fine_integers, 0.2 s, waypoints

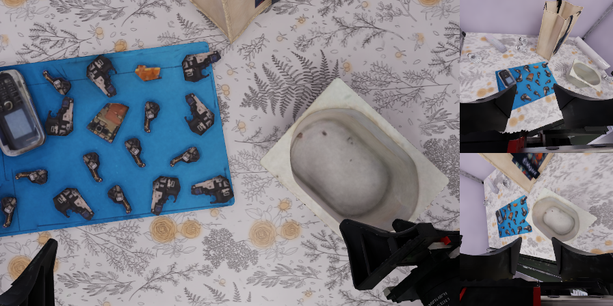R 222 -172 218, 74 30 -60, -6 -86 -51, 70. L 216 219 264, 93 -25 -27, -21 -96 18, 83. Camera 307 1 849, -1 -1 -100, 0 -100 1
22175,-17155,21800,-24355,3637,-10616,7005,21579,21931,26383,23051,-876,17036,8320

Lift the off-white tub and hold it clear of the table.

20982,-22752,19372,-26441,7865,-8262,5953,21580,21930,26386,23050,-875,17037,8320
